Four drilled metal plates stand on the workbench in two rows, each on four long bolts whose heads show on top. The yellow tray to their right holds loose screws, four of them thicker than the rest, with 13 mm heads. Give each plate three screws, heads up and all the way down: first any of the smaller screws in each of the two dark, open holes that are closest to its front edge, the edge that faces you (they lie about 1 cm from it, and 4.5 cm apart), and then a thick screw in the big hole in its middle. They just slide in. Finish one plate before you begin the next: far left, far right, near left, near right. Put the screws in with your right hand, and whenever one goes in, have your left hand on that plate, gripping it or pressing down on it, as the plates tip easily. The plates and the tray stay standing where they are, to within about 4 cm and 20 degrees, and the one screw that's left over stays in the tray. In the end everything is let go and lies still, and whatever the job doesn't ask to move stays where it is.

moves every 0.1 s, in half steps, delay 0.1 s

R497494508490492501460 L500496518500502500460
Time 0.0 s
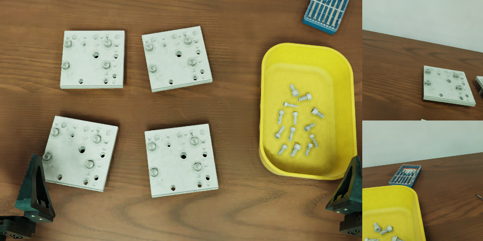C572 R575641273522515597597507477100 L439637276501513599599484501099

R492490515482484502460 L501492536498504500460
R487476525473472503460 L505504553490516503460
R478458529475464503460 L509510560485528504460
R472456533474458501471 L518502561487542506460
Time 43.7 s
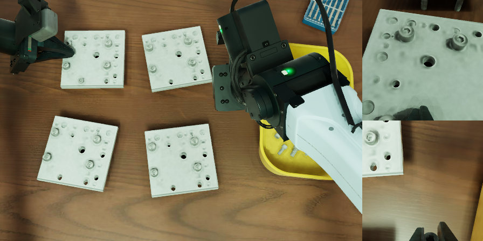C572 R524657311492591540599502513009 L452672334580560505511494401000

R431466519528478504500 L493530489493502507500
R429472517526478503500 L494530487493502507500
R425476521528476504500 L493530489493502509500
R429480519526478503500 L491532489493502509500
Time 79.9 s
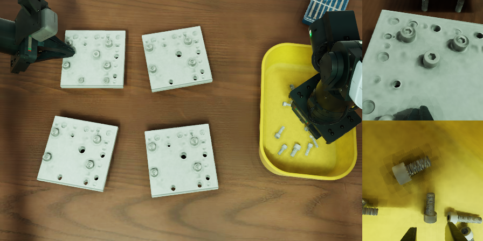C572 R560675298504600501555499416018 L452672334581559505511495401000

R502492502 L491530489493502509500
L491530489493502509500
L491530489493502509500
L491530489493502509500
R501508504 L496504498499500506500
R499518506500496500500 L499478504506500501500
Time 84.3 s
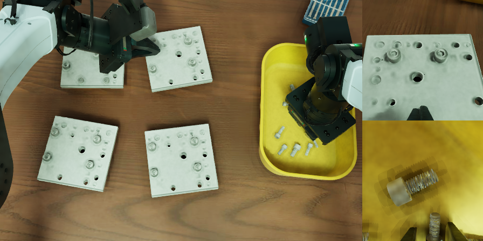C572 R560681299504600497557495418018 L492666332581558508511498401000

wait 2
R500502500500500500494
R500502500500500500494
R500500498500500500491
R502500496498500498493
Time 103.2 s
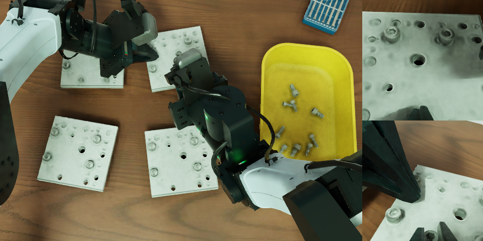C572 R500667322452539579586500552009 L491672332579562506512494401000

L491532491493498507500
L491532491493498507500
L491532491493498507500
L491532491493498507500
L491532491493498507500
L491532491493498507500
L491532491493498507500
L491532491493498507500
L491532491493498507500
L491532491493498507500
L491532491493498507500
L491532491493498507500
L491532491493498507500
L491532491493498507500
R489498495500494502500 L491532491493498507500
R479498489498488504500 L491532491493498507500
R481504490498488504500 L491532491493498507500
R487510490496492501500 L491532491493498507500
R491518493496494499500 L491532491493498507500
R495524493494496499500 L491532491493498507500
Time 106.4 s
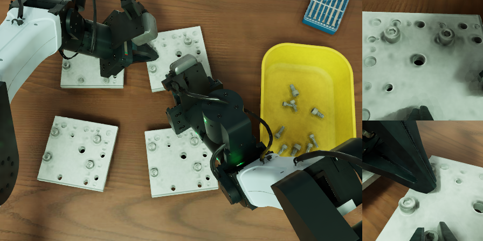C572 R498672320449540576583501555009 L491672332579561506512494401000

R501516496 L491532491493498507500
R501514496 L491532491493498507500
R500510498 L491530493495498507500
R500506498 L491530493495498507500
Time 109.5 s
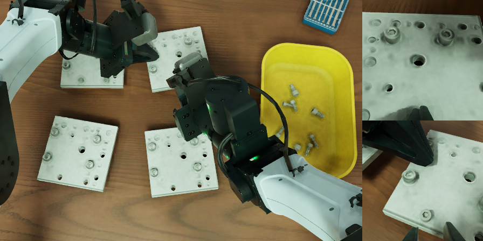C572 R506664314456560567585503553016 L491672332579561506512494401000

R562412506497502492500 L491530491495498507500
R558420505501500492500 L491530493495498507500
R557408513505500495500 L491530491495498507500
R562414506499498492500 L491530491495498507500
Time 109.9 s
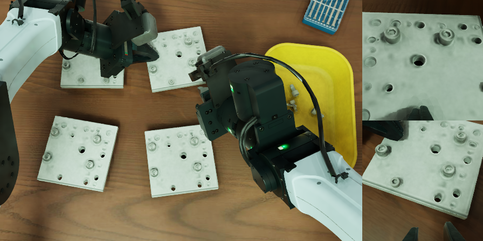C572 R515662310462572559586503551016 L491672332579561506512494401000

R555420509503498494500 L491530491493498507500
R557418513505498493500 L491530491493498507500
R564426504497498490500 L491530491495498507500
R557430509501498492500 L491530493495498507500
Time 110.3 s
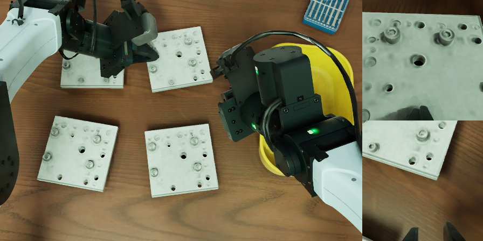C572 R528661305471585545588504548016 L491672332579561506512494401000

R559428514503498492500 L491530491495498507500
R566432506499498490500 L491530491495498507500
R557436509503498490500 L491530491493498507500
R561438512503496490500 L491530491495498507500
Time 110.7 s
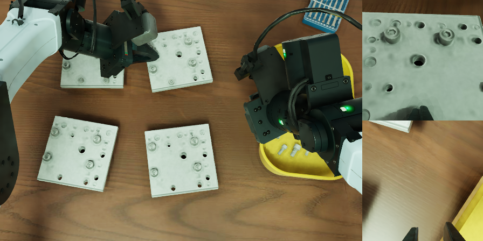C572 R537660302477591535589504546016 L491672332579561506512494401000

R570444503496496487500 L491530491495498507500
R563448508499498490500 L491530491493498507500
R565460512498498488500 L491530491495498507500
R574476503490498485500 L491530493495498507500
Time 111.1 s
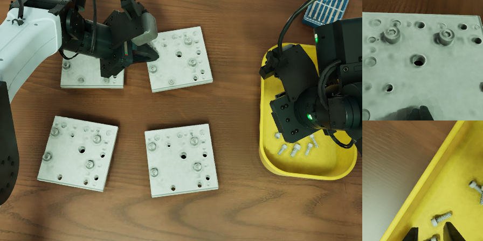C572 R547657297484596521589505545016 L491672332579561506512494401000

R570480507494498485500 L491530491495498507500
R572490507492498483500 L491530491495498507500
R574498503486498480500 L491530491495498507500
R563498508492498483500 L491530491493498507500
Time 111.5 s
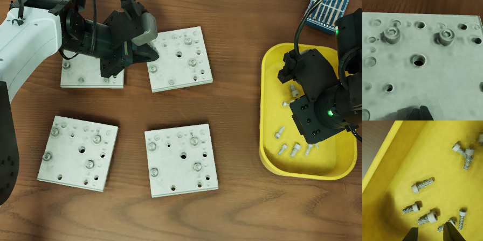C572 R556660294491599507590505544016 L491672332579561506512494401000

R555512515492498483500 L491530491493498507500
R545520514490498483500 L491530491495498507500
R541526513490500483500 L491530493495498507500
R536522515492500485500 L491530491495498507500
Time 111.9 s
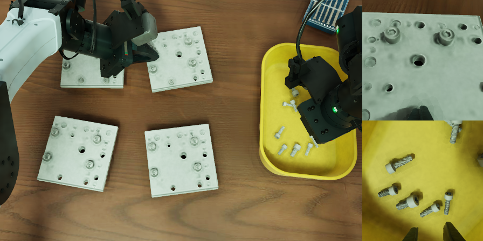C572 R561668293498600493590505544016 L491672332579561506512494401000

R530512518498500488500 L491530491495498507500
R525506521501500490500 L491530491493498507500
R522500521503500490500 L491530491495498507500
R519496523505500493500 L491530491495498507500
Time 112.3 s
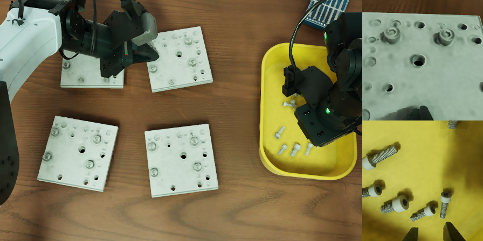C572 R562672292502599487590504544016 L491672332579561506512494401000

R517494522505500493500 L491530491495498507500
R515494522507500495500 L491530491495498507500
R513496522509500495500 L491530491495498507500
R511496524510500497500 L491530491493498507500
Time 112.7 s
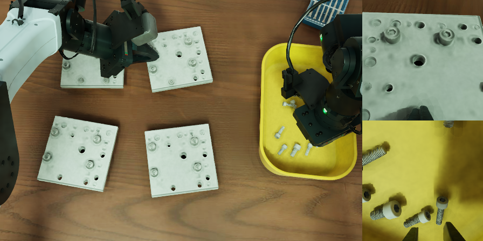C572 R563675292504599484590504544016 L491672332579561506512494401000

R511492522510502497500 L491530491493498507500
R511490522510502497500 L491530491495498507500
R510486519510500497500 L491530493495498507500
R510486519510500497500 L491530491495498507500
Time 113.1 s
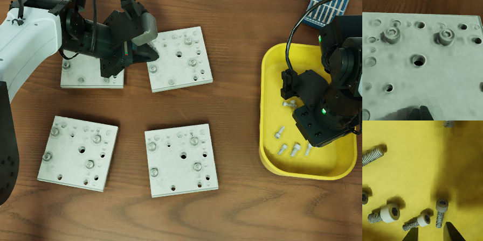C572 R563675292504599484590504543016 L491672332579561506512494401000

R509486521510500497500 L491530491495498507500
R512486520510500497500 L491530491495498507500
R510486519510500497500 L491530491495498507500
R508486515508500499500 L491530491493498507500
R507486511506500499500 L491530491493498507500
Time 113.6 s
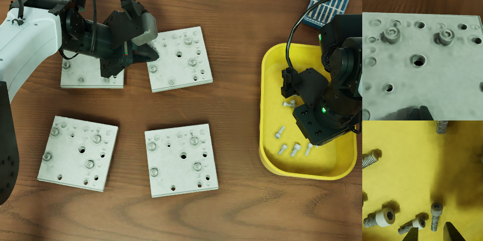C572 R564675293505599486590502543016 L491672332579561506512494401000

R505486511 L491530493495498507500
R503488508 L491530493495498507500
R501490504 L491530491495498507500
R501492504 L491530491495498507500
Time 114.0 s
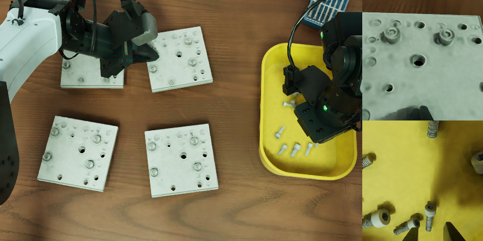C572 R564674294505599487590501543016 L491672332579561506512494401000

R500494502 L491530491493498507500
L491530491493498507500
L491530491495498507500
L491530493495498507500
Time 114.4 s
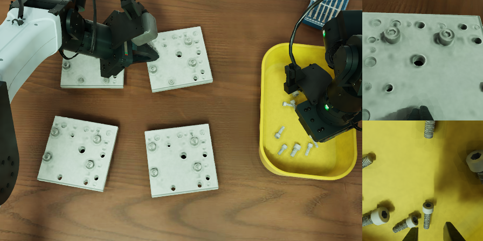C572 R564674295505599489590500543016 L491672332579561506512494401000

L491530491495498507500
R499510504500502500500 L491530491495498507500
R501520506500504498500 L491530491495498507500
R501528504496506498500 L491530491493498507500
R502534498492506499500 L491530491493498507500
R501538494490506499500 L491530493495498507500
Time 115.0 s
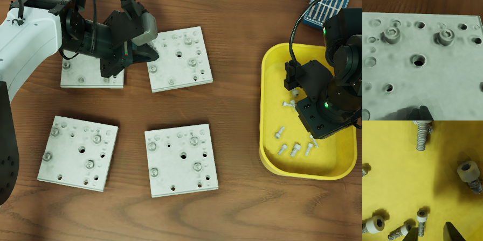C572 R565675297506599491590499543016 L491672332579561506512494401000

R501540490488506498500 L491530493495498507500
R502540488488506498500 L491530491495498507500
R500538486488504500500 L491530491495498507500
R500538486486504500500 L491530491493498507500
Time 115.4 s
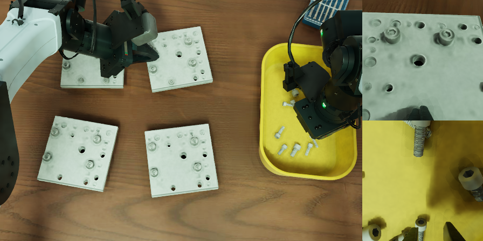C572 R565677297506599490591499542016 L491672332579561506512494401000

R500538482486504500500 L491530491493498507500
R500534484488504500500 L491530493495498507500
R500528486490504501500 L491530491495498507500
R500528486490504501500 L491530491495498507500
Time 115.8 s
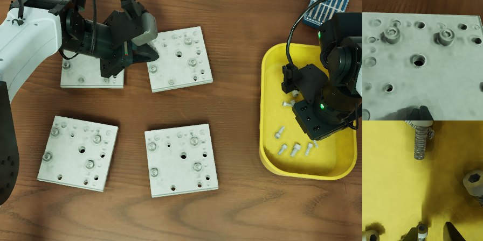C572 R565678296506599488591500542016 L491672332579561506512494401000

R500528486490504501500 L491530491495498507500
R500528486490504501500 L491530491495498507500
R500528486490504501500 L491530491493498507500
R500522488492504499500 L491530491495498507500
R499512492494502499500 L491530493495498507500
R499506494 L491530491493498507500
